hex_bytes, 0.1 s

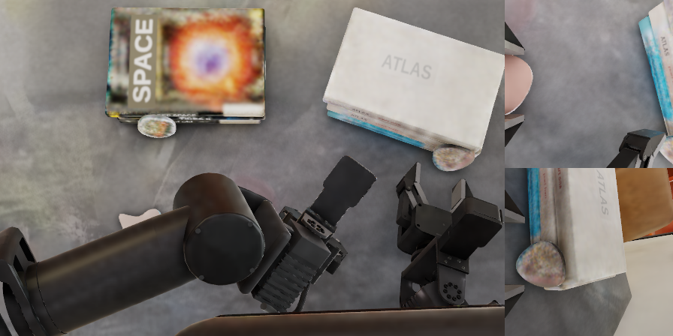R 261 873 180, 23 47 85, 94 13 -32, 62. L 84 873 104, 22 94 26, 79 -1 -61, 59. Camera 911, 0 98 22, 100 0 0

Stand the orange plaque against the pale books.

80B7547798DC8347BC60983178F7947057D97B88FF
